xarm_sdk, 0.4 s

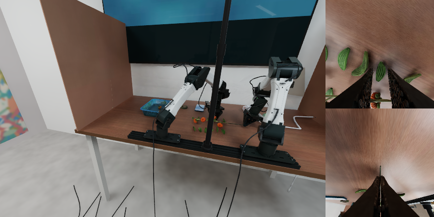R 302 -245 21, -4 31 -95, -99 -12 1, 1. L 347 -49 18, -2 0 -100, 45 -90 -1, 33. Camera -597 77 459, 89 25 -38, 27 -96 0
right.set_servo_cartesian([301.6, -244.9, 21.2, 179.7, 18.2, -83.5])
right.set_gripper_position(5)
left.set_servo_cartesian([346.8, -48.9, 18.2, -179.4, 0.9, 26.4])
left.set_gripper_position(308)

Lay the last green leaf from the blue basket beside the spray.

right.set_gripper_position(4)
left.set_servo_cartesian([348.3, -40.3, 78.2, -179.0, 1.1, 26.4])
left.set_gripper_position(311)
